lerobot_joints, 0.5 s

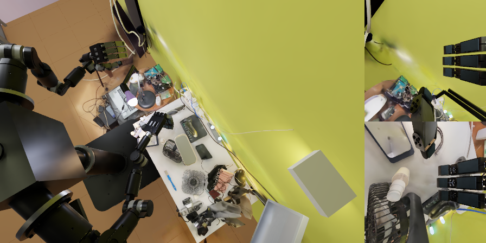R joints 114 -87 -139 -45 88 -24 -93, 405 -16 61, 7 -42 -90, -99 4 -9, 37, tips -111 -64 132, -105 -108 131, -80 -125 132, -58 -145 124. L joints -66 -74 -148 74 -147 -103 -31, 417 444 295, 78 2 -63, 63 0 78, 65, tips -112 58 136, -123 130 137, -98 150 137, -75 170 130. Camera 393 -329 1278, 13 22 -97, 85 -52 0
{"right_j1.pos": 114.4, "right_j2.pos": -86.6, "right_j3.pos": -139.0, "right_j4.pos": -45.0, "right_j5.pos": 88.3, "right_j6.pos": -24.4, "right_j7.pos": -92.7, "right_grip.pos": 32, "right_thumb_x.pos": -110.7, "right_thumb_y.pos": -64.4, "right_thumb_z.pos": 131.5, "right_index_x.pos": -105.4, "right_index_y.pos": -107.5, "right_index_z.pos": 131.4, "right_middle_x.pos": -80.4, "right_middle_y.pos": -125.1, "right_middle_z.pos": 131.7, "right_ring_x.pos": -58.3, "right_ring_y.pos": -145.0, "right_ring_z.pos": 124.3, "left_j1.pos": -65.6, "left_j2.pos": -74.3, "left_j3.pos": -148.4, "left_j4.pos": 73.9, "left_j5.pos": -146.9, "left_j6.pos": -102.9, "left_j7.pos": -30.6, "left_grip.pos": 57, "left_thumb_x.pos": -111.6, "left_thumb_y.pos": 58.0, "left_thumb_z.pos": 136.0, "left_index_x.pos": -122.7, "left_index_y.pos": 130.4, "left_index_z.pos": 137.4, "left_middle_x.pos": -98.5, "left_middle_y.pos": 150.3, "left_middle_z.pos": 136.6, "left_ring_x.pos": -75.1, "left_ring_y.pos": 170.4, "left_ring_z.pos": 129.8}

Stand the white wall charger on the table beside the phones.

{"right_j1.pos": 115.0, "right_j2.pos": -86.7, "right_j3.pos": -144.9, "right_j4.pos": -42.9, "right_j5.pos": 86.2, "right_j6.pos": -27.2, "right_j7.pos": -83.7, "right_grip.pos": 32, "right_thumb_x.pos": -110.6, "right_thumb_y.pos": -64.2, "right_thumb_z.pos": 131.6, "right_index_x.pos": -104.7, "right_index_y.pos": -106.8, "right_index_z.pos": 131.2, "right_middle_x.pos": -80.7, "right_middle_y.pos": -125.5, "right_middle_z.pos": 131.8, "right_ring_x.pos": -57.8, "right_ring_y.pos": -144.2, "right_ring_z.pos": 124.1, "left_j1.pos": -65.6, "left_j2.pos": -74.3, "left_j3.pos": -148.4, "left_j4.pos": 73.9, "left_j5.pos": -146.9, "left_j6.pos": -102.9, "left_j7.pos": -30.6, "left_grip.pos": 56, "left_thumb_x.pos": -111.5, "left_thumb_y.pos": 57.8, "left_thumb_z.pos": 136.1, "left_index_x.pos": -123.2, "left_index_y.pos": 131.1, "left_index_z.pos": 137.4, "left_middle_x.pos": -99.0, "left_middle_y.pos": 151.0, "left_middle_z.pos": 136.6, "left_ring_x.pos": -75.3, "left_ring_y.pos": 170.7, "left_ring_z.pos": 129.8}
